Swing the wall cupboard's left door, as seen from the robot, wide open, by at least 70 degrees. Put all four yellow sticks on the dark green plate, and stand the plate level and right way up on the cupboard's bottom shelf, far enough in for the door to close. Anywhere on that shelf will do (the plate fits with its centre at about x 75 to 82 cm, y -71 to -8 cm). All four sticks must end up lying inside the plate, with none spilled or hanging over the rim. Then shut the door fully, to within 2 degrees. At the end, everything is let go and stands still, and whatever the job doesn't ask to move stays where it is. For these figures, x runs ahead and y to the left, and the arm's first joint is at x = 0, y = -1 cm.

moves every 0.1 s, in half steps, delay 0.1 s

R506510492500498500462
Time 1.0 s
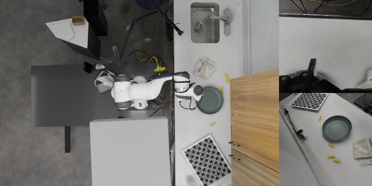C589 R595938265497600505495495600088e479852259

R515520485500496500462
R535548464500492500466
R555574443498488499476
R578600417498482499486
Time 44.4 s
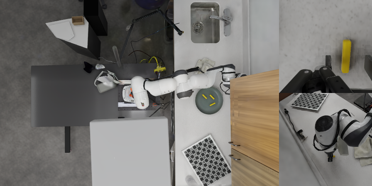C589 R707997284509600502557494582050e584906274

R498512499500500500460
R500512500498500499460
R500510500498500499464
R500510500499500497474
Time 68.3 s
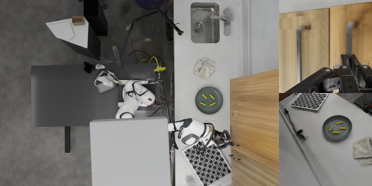C589 R650855174586525455546501589009e484875203

R356502521502538501491
R337502530504544502491
R323502545504546500491
R316502557504546500491
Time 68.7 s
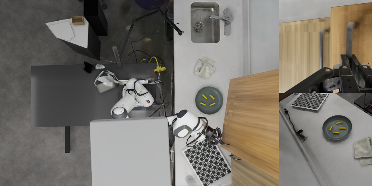C589 R634855176577527442560502580009e473873212

R316502571504546500491
R320502581505544498491
R326502594504542497491
R333502602504540497491
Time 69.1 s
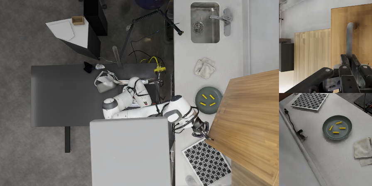C589 R610855186559530425578502563009e458873225

R343502614504538497491
R351502621502536496491
R363502627502534496491
R374502633502532496491
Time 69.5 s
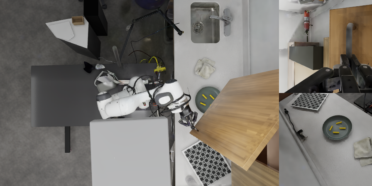C589 R585856204540533415590502543009e449876236

R386502639502530496491
R396502642504528497491
R408502646505528498491
R418502649507528499491
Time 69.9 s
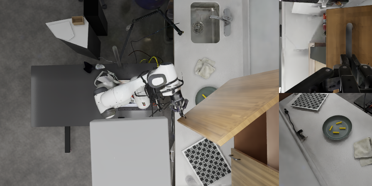C589 R569856226530533410595501532009e447875244

R430502651506528501491
R440502654506526501491
R450502659508524502491
R457502663508522502491
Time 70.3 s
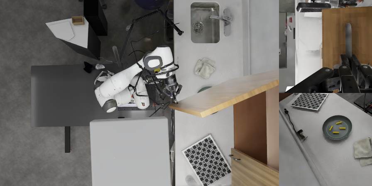C589 R560856247523533409597500524009e449871253

R471502668510518503491
R479502670510516503491
R491502664510512503491
R499502657512508502491
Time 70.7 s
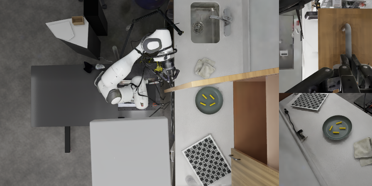C589 R556856271519535408598500520009e457865265

R506502639512506502491
R512502624510502503491
R512502601510502503491
R513500583508502502491
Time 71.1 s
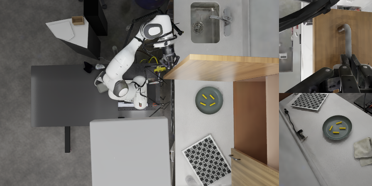C589 R557856292520537409598500522009e466860275

R511500560508502502491
R507500542506504501492
R504500527507504499492
R501500516505506498491
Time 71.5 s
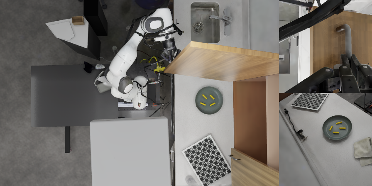C589 R559856300521539410597501523009e472857279

R500500509504506497491
R499500506503506499491
R499500506503506499491
R498500504503506499492
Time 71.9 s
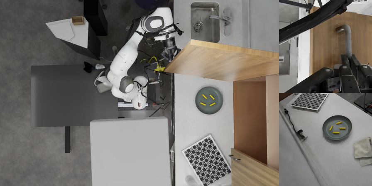C589 R559856301521540411597501523009e473857280

hold
hold
hold
hold
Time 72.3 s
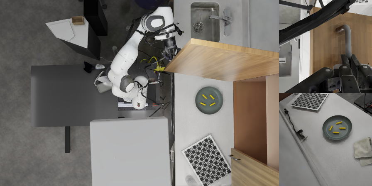C589 R559856302519541411598501522009e474857281

hold
hold
hold
R498500499498500499532
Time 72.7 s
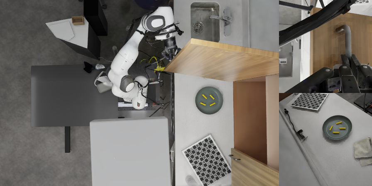C589 R559856302519541411598501521009e474857281

R498500499498500499532
R497500501498500499530
R501500503498498499520
R501502507498498499510
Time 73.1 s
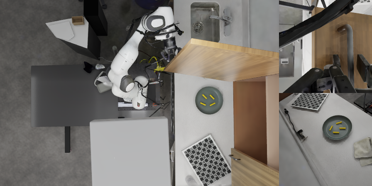C589 R559856302518541411598500520035e474857281

R500502513
R495506531
R494510546
R477514560505494507500
